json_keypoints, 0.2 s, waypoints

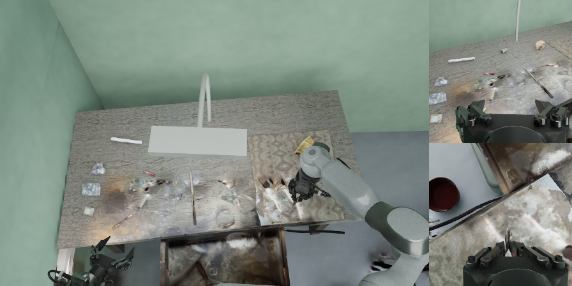R 514 -269 55, -9 0 -100, 38 93 -3, 18. L 291 324 221, 77 -24 -59, -29 -96 1, 89. Camera 65 9 1406, 45 3 -89, 5 -100 -1
{"right": {"points": [525.2, -269.3, 174.5, 507.0, -286.1, 55.6, 521.2, -251.4, 54.5]}, "left": {"points": [198.3, 352.7, 292.3, 274.8, 271.8, 221.7, 306.6, 376.5, 221.0]}}

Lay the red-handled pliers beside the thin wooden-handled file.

{"right": {"points": [527.8, -261.9, 175.0, 508.9, -268.2, 56.2, 518.1, -250.4, 55.5]}}
